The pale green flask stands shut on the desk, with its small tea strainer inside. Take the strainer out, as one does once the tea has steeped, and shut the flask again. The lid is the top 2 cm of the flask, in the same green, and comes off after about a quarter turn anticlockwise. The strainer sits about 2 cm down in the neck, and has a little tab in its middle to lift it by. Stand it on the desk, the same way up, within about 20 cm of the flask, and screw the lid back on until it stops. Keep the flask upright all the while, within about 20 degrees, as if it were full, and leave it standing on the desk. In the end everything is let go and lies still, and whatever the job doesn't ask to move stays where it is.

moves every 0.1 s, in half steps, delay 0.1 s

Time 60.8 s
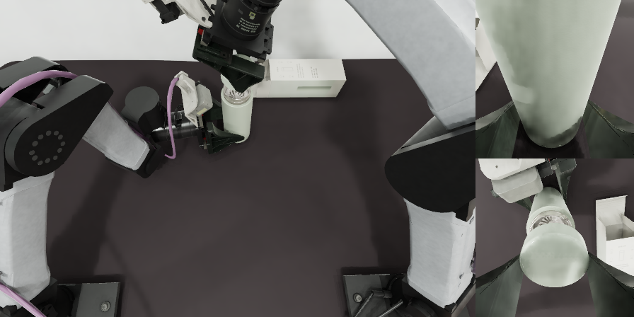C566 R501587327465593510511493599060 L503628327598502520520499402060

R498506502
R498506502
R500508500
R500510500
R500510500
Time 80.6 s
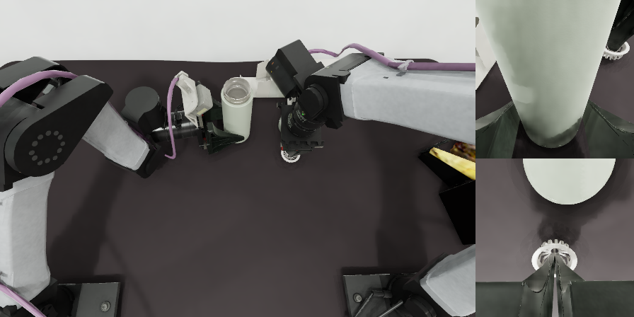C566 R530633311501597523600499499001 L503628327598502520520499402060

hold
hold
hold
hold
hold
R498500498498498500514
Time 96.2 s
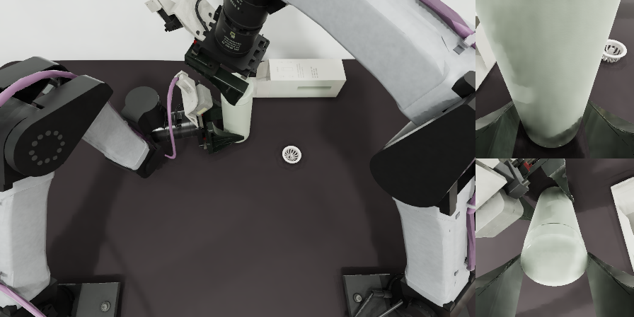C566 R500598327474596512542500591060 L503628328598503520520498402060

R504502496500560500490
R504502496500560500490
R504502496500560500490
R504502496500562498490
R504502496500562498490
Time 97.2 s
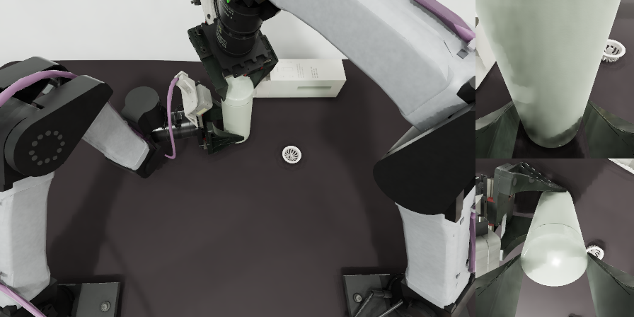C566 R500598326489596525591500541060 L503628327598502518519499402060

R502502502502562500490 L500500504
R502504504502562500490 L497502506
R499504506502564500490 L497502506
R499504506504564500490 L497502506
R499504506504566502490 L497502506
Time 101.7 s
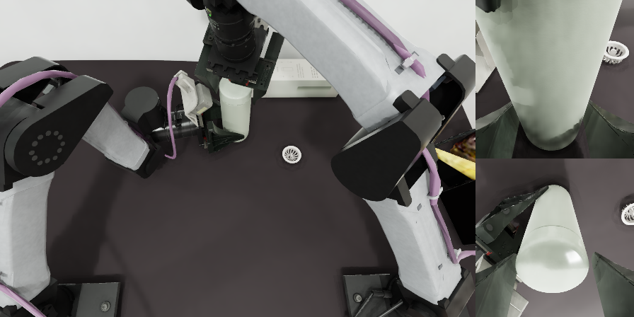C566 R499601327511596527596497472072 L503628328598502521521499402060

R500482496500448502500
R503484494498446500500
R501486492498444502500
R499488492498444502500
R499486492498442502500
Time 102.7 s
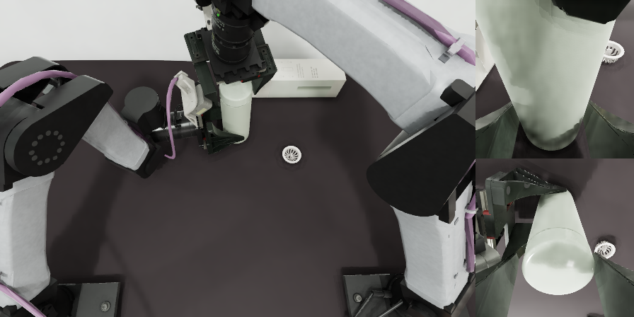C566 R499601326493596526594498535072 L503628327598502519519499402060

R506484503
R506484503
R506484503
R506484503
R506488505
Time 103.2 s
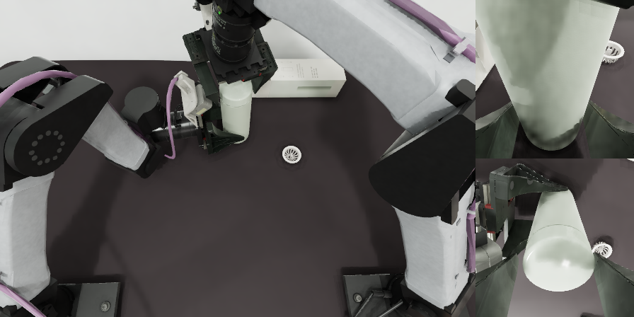C566 R499599325491596526592498538072 L503628327598502519519499402060

R504496504
hold
hold
hold
R500502500500502500460
R500502500500502500460
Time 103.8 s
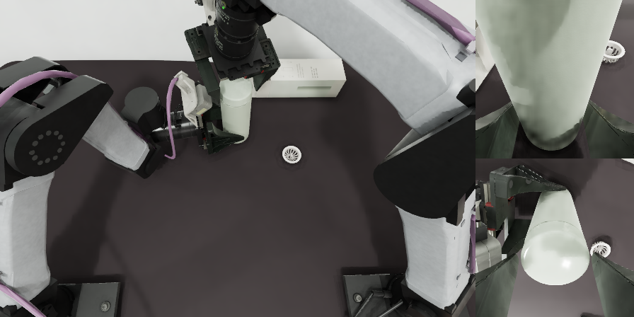C566 R499598326491596527593498538058 L503628327598502520520499402060

R500502500498500500460
R500502500498500500460
R500502500500500500460
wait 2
R500502500498514500490
R500502500498528500490
R500500500500542502490
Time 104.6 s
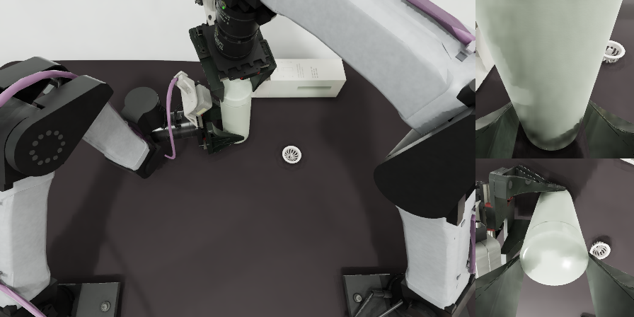C566 R500598326491596527593499537059 L503628327598502519519498402060

R498500504502554502490
R495502508502548502490 L497500510502494500490
R494502513504544502490 L496500516502490500490
R494502517506538503490 L493500523502486500490
R494502519508536503490 L493500523502486500490
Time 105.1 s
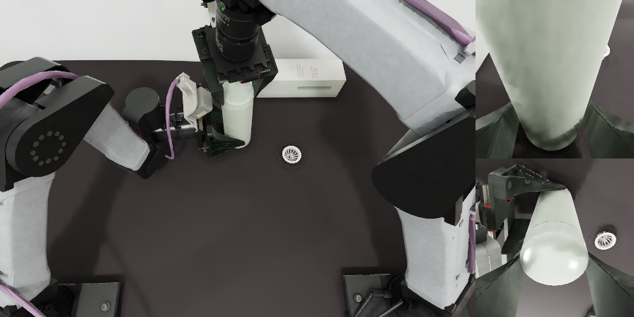C566 R500598324494597525595499530059 L504628324599502513513497401060

R494502519508536503490 L493500523502486500490
R494502517506536503490 L496500520502488500490
R494502515506532503490 L496500516502492500490
R495502510504528504490 L497500508
R495502506502522504490
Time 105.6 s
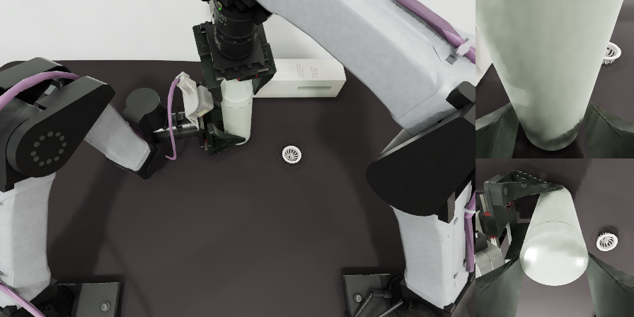C566 R500598325496596528597497523059 L504628327598502519519499402060

R496502504500516504490
R496502502500510502490 L500500496
R496502500 L501500494
L501500494
L501500494
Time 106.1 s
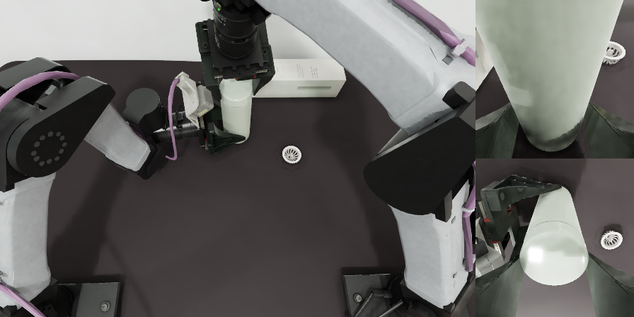C566 R499598326498596528599498515059 L504628327598502520520499402060

L501500494
L500500496
L500500496
hold
hold
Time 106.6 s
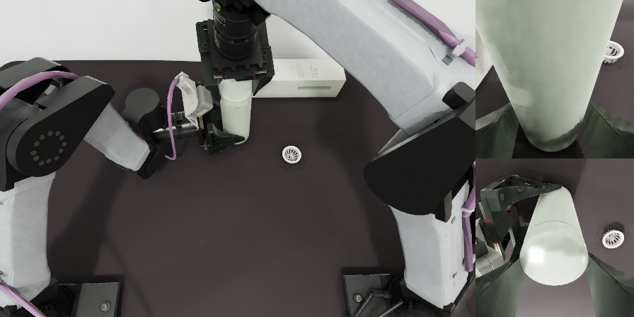C566 R499598326498596528599498514059 L503628327598502519519499402060

hold
R498498502
R500494502
R500490502
R500486500
R500486500
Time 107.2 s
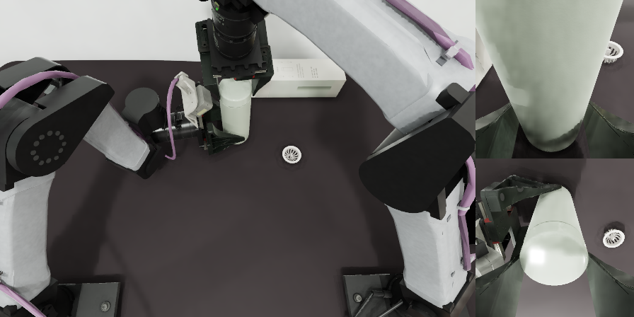C566 R499598326498596528599498513059 L503628327598502519519498402060

R500488500
R500488500
R500488500
R500488500
R500488500
R500488500
R500488500
R500488500
R500490500
R500492500
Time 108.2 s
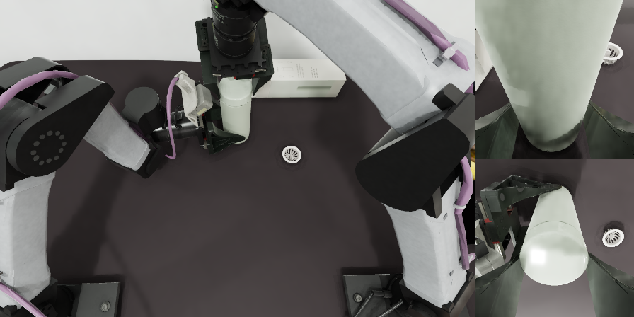C566 R499598326499596528599498513059 L504628327598501519519499402060

R498492500
R500492500
R500494500 L500504498
R500494500 L500504498
R500494500 L498504498
R498494500 L498504498
R500494500
R500494500 L500504498
R500494500 L498504498
R500494500 L498504498
R498496500 L498504498
R500494500 L500504498
R500496500 L500504496
R498500500500494502490 L500504496
R498502500500490502490 L498504498
R500506498500492502490 L498504496
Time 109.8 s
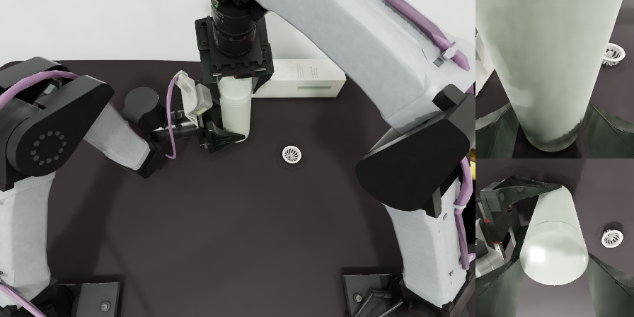C566 R499597327498596529599498515059 L503627328598501521521500402060

R503510494498494500490 L501504492
R505510490 L501504488496506502490
R507508489 L504502484496506500490
R507508489 L504502486496506500490
R507508489 L504502486496506500490
R507508489 L503502488496506500490
R507508489 L503502488496506500490
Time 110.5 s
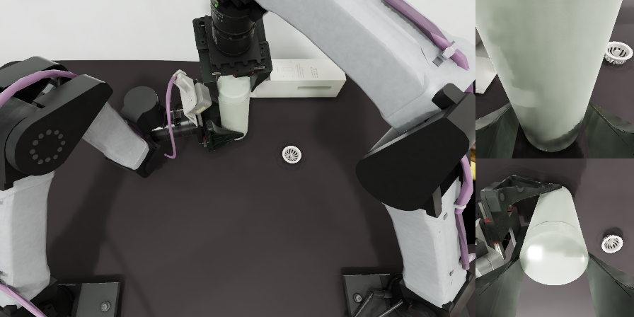C566 R498598327496596529599498517059 L502628329597502522522500403060

R507506489 L505500490
R505504490 L505498490
R505504492 L503498494
R505504494 L503498494
R505504494 L502498496
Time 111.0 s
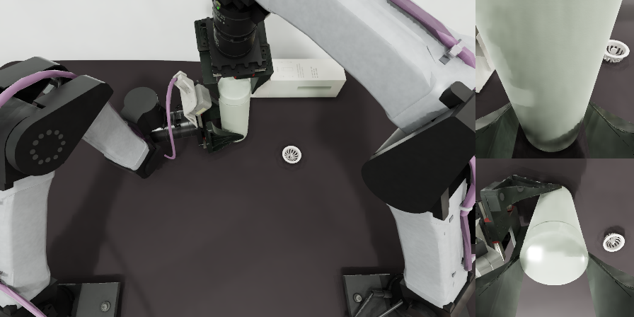C566 R499598327496596529599499516059 L503628328598502521521500402060

R502504496
hold
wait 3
R500502498500514504490
R500502498497532510490
R500502498497530510490
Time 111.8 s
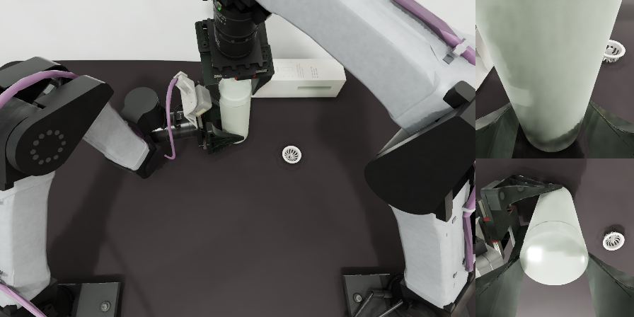C566 R499598326496596528599499515059 L503628327598502518518499402060

R498502504499526508490 L499498508
R497502506499524508490 L499498512500492500490
R497502508501522508490 L499498512502492500490
R497502508501522508490 L499498512502492500490
R497502508499522506490 L499498512502492500490
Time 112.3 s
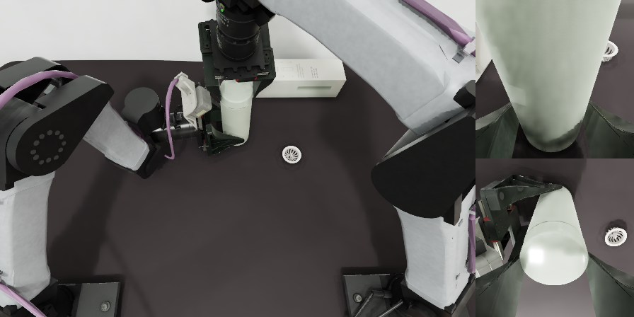C566 R500598325497596528599500512059 L503628326599502516516498401060

R495502508499520506490 L497498512502492500490
R493502507499518506490 L497498512502494500490
R493502507499518506490 L497498512502494500490
R493502507499518506490 L497498512502494500490
R493502507499516506490 L497498510502494500490
R493502507499516506490 L499498510502494500490
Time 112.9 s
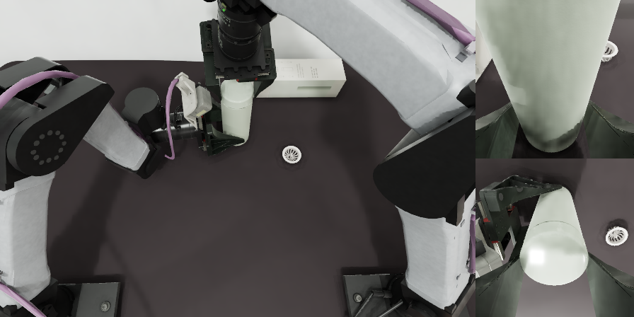C566 R500598325497596527600501510059 L503628326599502517517498401060

R493502505502512504490 L499498510
R493500505502510504490 L499498508
R494502503502508504490 L499498508
R494502501 L499498506
R494502497
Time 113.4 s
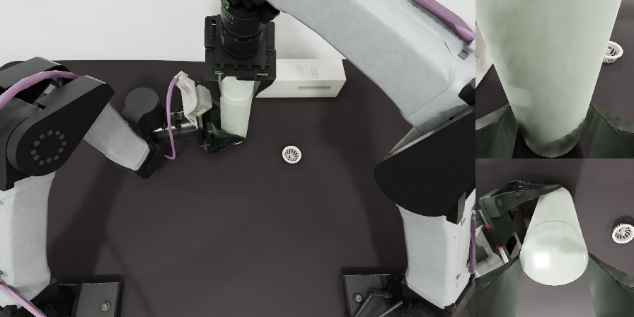C566 R500598326496596528600504500059 L503628327598502519519498402060

R496502498500494498490
R496502498500494498490
R496502498500494498490
R496502498500494498490
R496502498500494498490
R496502498500494498490
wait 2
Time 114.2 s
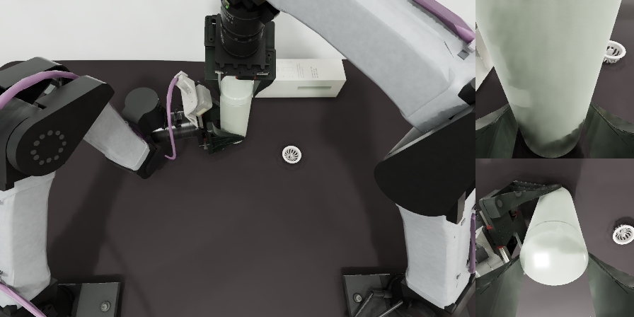C566 R499598327496596528600504501059 L503628328598502520520499402060

L500498496
L500498496
L500498496
R500502498498496498529 L500498496500504500528
R500502498498498498529 L501498494500504500528
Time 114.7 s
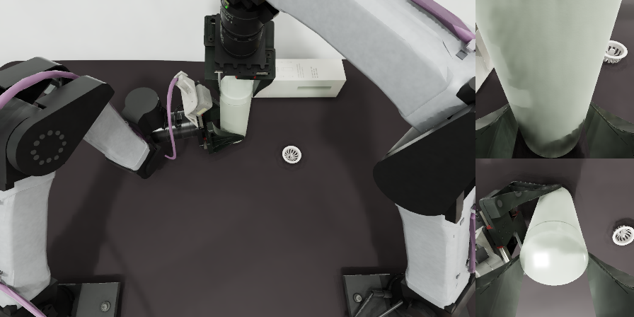C566 R499598327496596529600504501062 L503629328598502521521498402063

R502502496498496498524 L501496494500504500523
R505514489494494495500 L503494488502508498500
R505516489494492495500 L503494488502508498500
R507516489494492495500 L503494488502508498500
R507516489494494495500 L503494488500506498500
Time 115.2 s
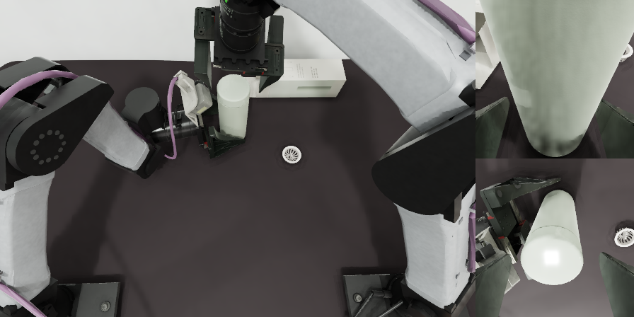C566 R499596328495595531600505499086 L502629329597503523523498403086

R505500489496494498500 L483480486500506498500
R505484489500496500500 L463466486
R505460492508496505500 L433444483
R506440497513496507500 L411426486
R508418497519498510500 L413432486
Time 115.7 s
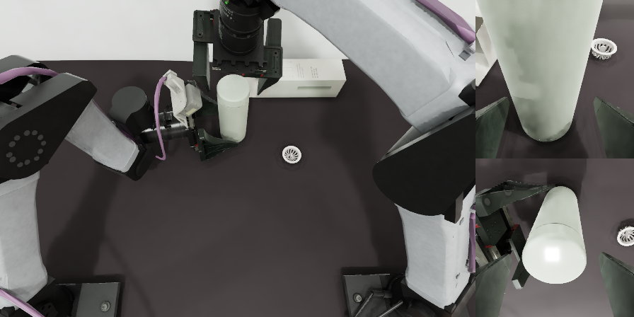C566 R498596327493595530600507501086 L495622326598502521521499402086

R508400499523498515500 L426448482
R508416499519498510500 L456474483
R508436503515498508500 L477490487
R508456503512498503500 L489502491494502501500
R508462501510498503500 L490504495
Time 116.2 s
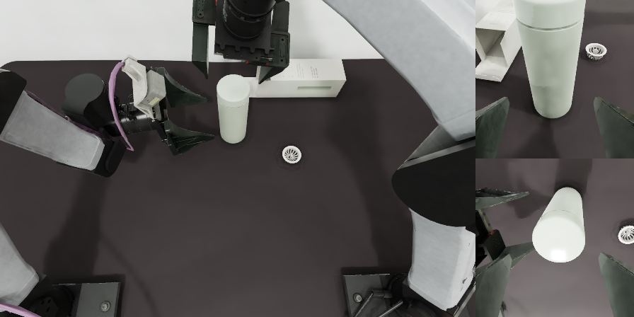C566 R498588327488593535599512501086 L487615324598501519519500402086

R508462501510498501500 L490500499
R508462501510498501500 L490498501
R508464501510498501500 L492498501
R508474501508500501500 L496500500
R506486501
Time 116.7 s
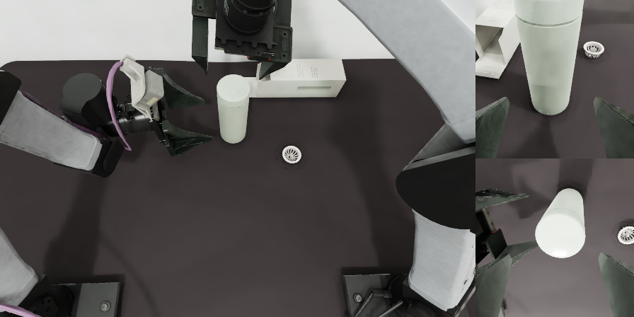C566 R498584327486592537599514503086 L486615323598501519519499402086

R506498503
R504506504
R502506502
R500506502
R500506502
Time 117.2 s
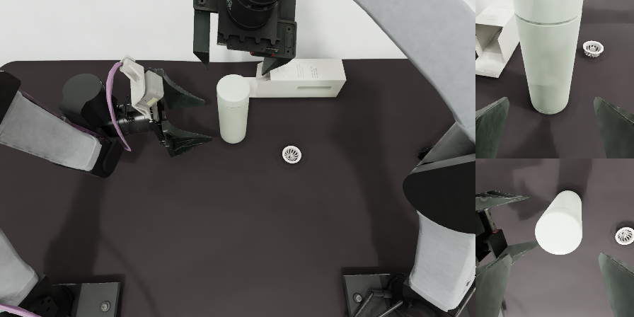C566 R499582327486591539599514503086 L486615323598502519519499402086

R500506502
R498506500
R498506500
R498506502
R500506500
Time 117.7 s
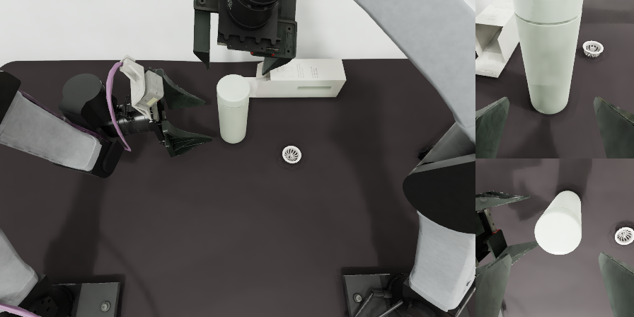C566 R499582327487591540599514503086 L486615323598502519519498402086

R500506500
R500506500
R500506500
R500506500
R500506500
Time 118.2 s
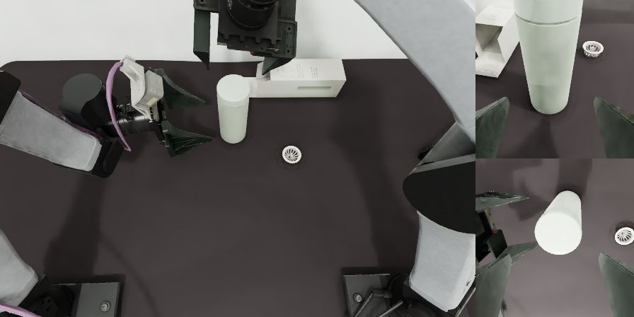C566 R499582327486591540599514503086 L486615323598502519519498402086

R500506500
R500506500
R500506500
R500506500
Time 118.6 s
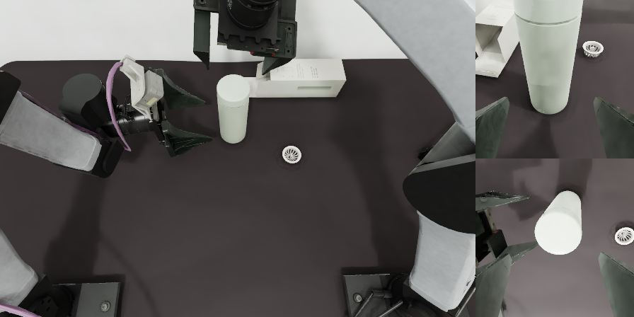C566 R499582327486591540599514503086 L486615323598502519519498402086

R500506500
done
